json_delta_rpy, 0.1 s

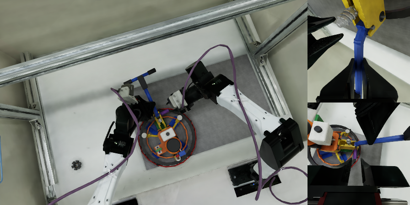R 351 -36 121, -15 85 -50, 97 23 12, 29. L 383 38 141, 63 -60 -50, 23 75 -62, 14. Camera 233 70 956, 18 -5 -98, -28 -96 0

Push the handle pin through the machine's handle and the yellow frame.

{"right": {"position": {"x": 0.3, "y": 0.0, "z": 1.2}, "grip": 0.35}, "left": {"grip": 0.00}}
